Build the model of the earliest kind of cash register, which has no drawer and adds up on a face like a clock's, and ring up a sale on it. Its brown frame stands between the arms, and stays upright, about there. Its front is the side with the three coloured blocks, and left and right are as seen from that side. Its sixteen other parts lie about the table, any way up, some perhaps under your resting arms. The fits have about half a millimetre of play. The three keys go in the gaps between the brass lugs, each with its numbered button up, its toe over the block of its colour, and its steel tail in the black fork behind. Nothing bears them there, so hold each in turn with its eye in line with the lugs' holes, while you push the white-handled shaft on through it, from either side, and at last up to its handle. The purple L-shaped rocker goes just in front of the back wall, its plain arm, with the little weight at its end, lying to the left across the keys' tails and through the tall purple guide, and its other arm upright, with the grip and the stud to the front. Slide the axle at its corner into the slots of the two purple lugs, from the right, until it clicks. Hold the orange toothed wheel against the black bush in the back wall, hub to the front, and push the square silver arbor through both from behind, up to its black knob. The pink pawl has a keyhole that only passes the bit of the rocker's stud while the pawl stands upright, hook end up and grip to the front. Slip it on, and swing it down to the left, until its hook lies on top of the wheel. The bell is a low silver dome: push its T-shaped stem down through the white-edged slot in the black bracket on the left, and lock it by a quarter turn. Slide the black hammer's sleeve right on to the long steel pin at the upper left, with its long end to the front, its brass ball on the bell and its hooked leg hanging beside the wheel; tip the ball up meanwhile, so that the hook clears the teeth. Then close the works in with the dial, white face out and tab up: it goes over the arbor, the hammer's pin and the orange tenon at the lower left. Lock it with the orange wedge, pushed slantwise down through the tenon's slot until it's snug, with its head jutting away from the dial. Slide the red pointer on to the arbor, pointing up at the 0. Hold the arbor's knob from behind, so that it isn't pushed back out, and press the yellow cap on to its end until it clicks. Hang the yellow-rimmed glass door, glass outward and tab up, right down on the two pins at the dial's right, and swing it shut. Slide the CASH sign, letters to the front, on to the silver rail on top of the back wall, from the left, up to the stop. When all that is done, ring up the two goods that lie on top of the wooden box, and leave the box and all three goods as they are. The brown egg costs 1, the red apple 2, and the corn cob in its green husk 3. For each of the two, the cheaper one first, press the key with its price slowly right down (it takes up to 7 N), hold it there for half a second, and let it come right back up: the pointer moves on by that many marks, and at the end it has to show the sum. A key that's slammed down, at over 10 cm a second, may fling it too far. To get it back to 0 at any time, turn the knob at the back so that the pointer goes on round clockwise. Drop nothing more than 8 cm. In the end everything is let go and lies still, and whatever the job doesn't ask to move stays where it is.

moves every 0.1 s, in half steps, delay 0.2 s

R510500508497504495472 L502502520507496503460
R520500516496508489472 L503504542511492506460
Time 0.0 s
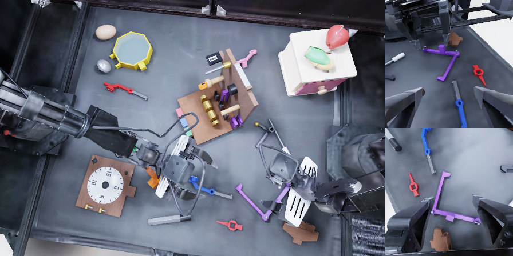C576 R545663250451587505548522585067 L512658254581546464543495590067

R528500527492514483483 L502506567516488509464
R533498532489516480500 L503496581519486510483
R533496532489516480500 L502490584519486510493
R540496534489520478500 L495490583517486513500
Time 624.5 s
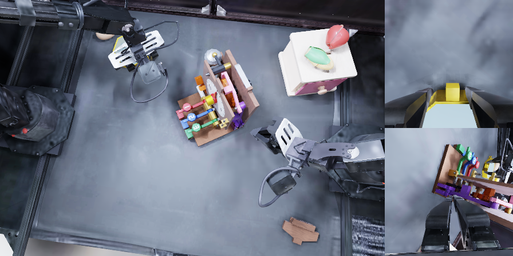C576 R537653284437570534444429543000 L461677343499600500587501549043

L490506494
L490508494498500502460
L493504497498500502460
L496502499500500502470
L497502497500500502483
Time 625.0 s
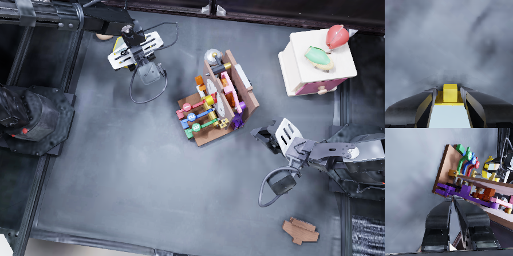C576 R537653284437570534444429543000 L460678342498600500587501549023

L498500498500500500483
L498500498500500500483
hold
L496502499
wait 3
L500482500
L500462500
L511448494499500494490
L528438490501500487490
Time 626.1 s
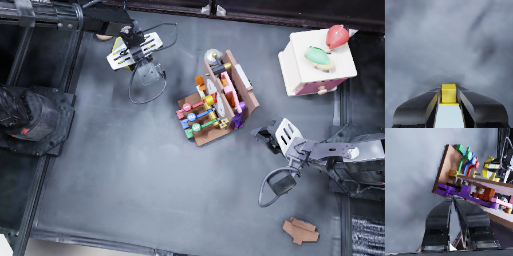C576 R537653284437570534444429543000 L459678341497600499587503549017

L552442476505498474490
L569448460505498464490
L574452447503496458490
L567458442501496459490
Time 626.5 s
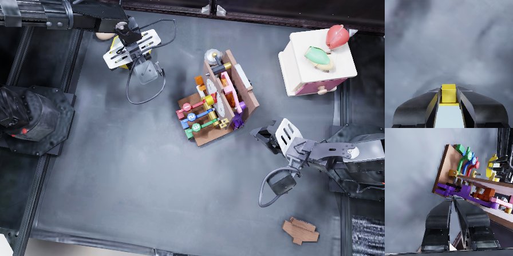C576 R537653284437570534444429543000 L461671338503600499586498550017

L552464456501496467490
L545466462500496471490
L540466469500496473490
L538466469499496476490
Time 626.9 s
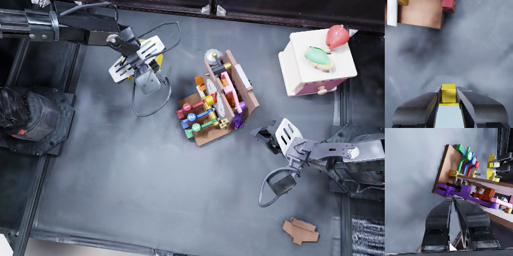C576 R537653284437570534444429543000 L471666329522598500583481552017

L533470472499496478490
L528472480500498482490
L522478487501498485490
L518478490499498488490
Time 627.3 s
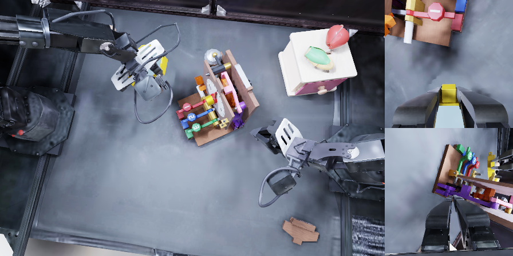C576 R537653284437570534444429543000 L475663324533595500579473554017

L518478490499498488490
L520476488499498486490
L519476486499498486490
L522476487499498486490
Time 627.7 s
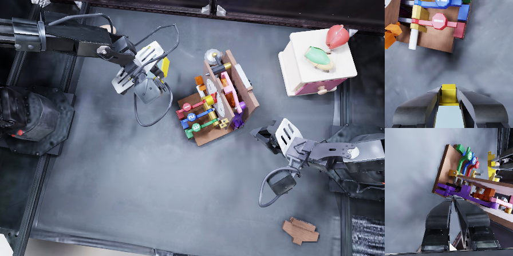C576 R537653284437570534444429543000 L477662322537593500578469555017

L518478490500498490490
L515482495500498492490
L512484499501500494490
L512484499501500494490
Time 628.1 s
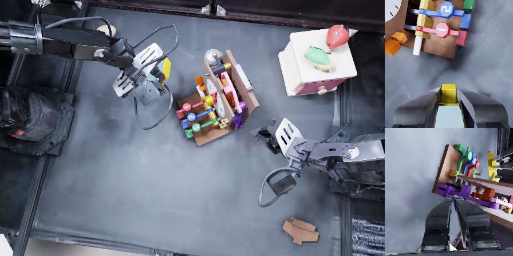C576 R537653284437570534444429543000 L478661320541591500576467556017

L512484499
L511484502
L510486500
L510488500
L508490500
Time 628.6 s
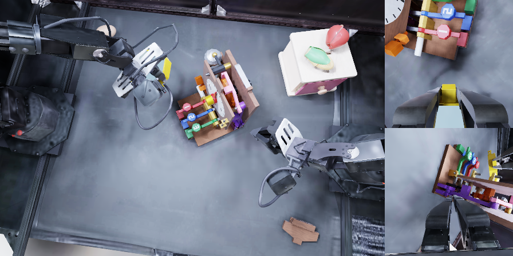C576 R537653284437570534444429543000 L479660320542591500575466556017

L508492500
L507494503
hold
hold
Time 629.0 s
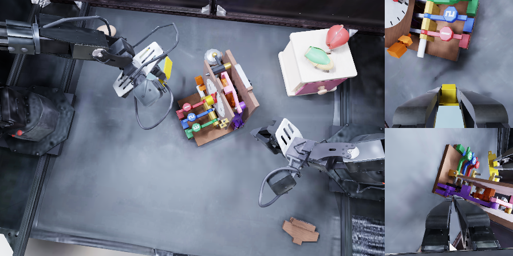C576 R537653284437570534444429543000 L479659320543590500575465556017

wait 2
L509488494497492488490
L518474488494484475490
L517466484491478467490
L511470483489476468490
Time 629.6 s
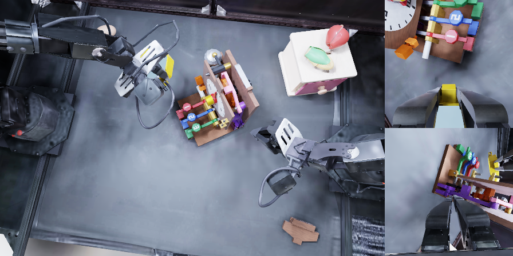C576 R537653284437570534444429543000 L482657320548588501571461558017

L506468489489476470490
L502468491489476470490
L499468494489476470490
L497470497489476470490
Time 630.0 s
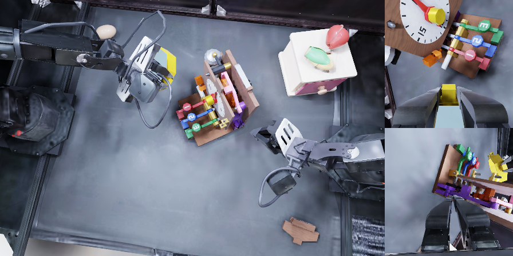C576 R537653284437570534444429543000 L485649318565576504552451570017

L492476500493480475490
L490480502495484478490
L486490501493486485490
L483494498491488488490
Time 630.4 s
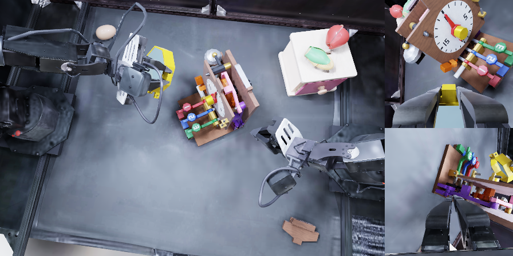C576 R537653284437570534444429543000 L486642318577562510531448580017

L488486503490488482490
L493494504495492487490
L493504504499496494490
L492514502
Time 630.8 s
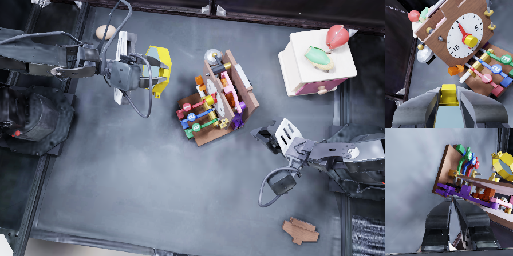C576 R537653284437570534444429543000 L485637318583554513519450584017

L494514499
L494516499
L494516501
L494512501
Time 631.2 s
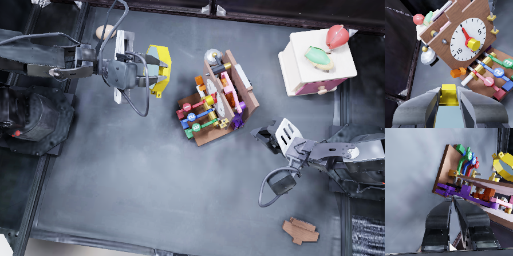C576 R537653284437570534444429543000 L485636318585552514517450585017

L498510498
L498506500
hold
L500504500
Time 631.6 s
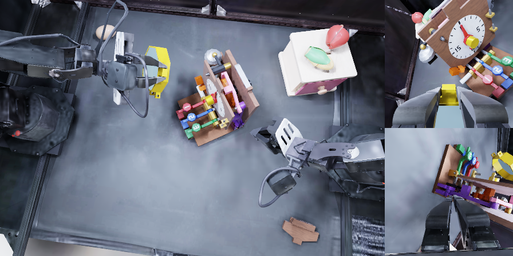C576 R537653284437570534444429543000 L485637318584552514517450585017

L500504500
hold
hold
hold
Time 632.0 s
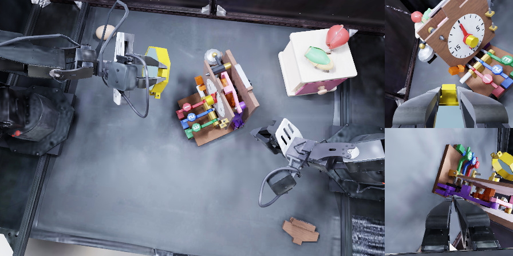C576 R537653284437570534444429543000 L485638318584553514518450585017

L504490501500496492490
L510482500503492485490
L514466481498494474490
L515460458490496465490
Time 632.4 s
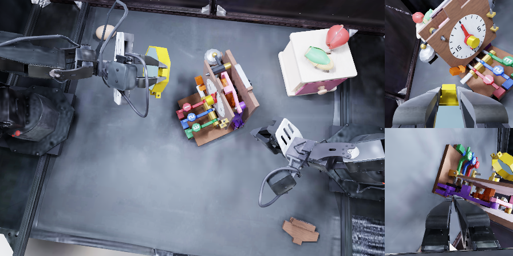C576 R537653284437570534444429543000 L485637319585550515516448584017

L518452451486496462490
L519448455484496463490
L523448462480492463490
L524454468478490466490
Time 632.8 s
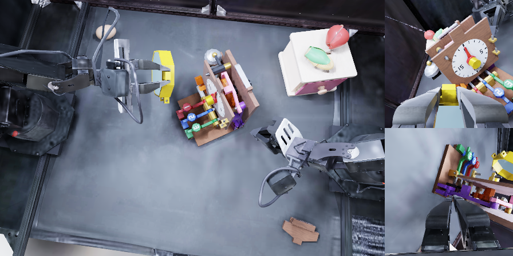C576 R537653284437570534444429543000 L488630313593534516503451587017

L519460475477486468490
L518460480475484469490
L517462484475480471490
L517462486477478470490
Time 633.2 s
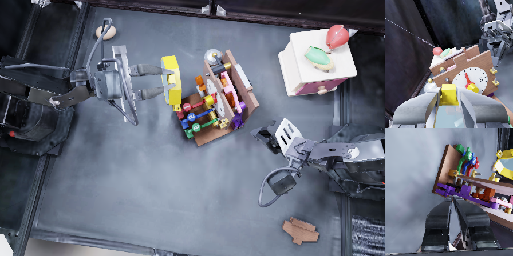C576 R537653284437570534444429543000 L492623308596517520488463592017

L520468488478474472490
L522474487478472476490
L521486483479468480490
L522494477482466481490
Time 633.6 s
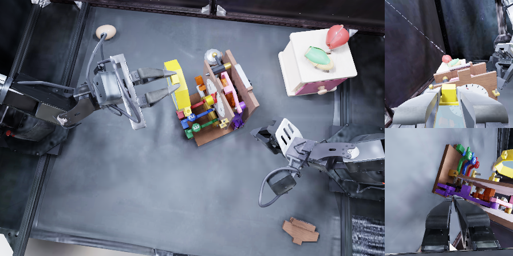C576 R537653284437570534444429543000 L494620307594506533469479593017

L514508470485464487490
L511514467488466490490
L507508474492478493490
L515502484495486497490
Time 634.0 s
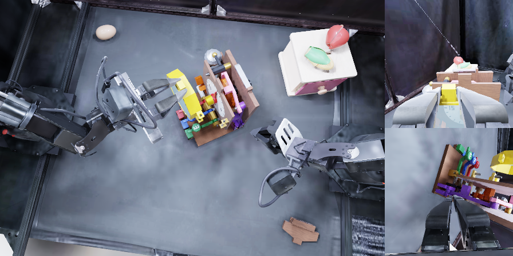C576 R537653284437570534444429543000 L497621304585503552448492585017

L525498493497492497490
L527496494499494496490
L523494495
L520490496499498496490
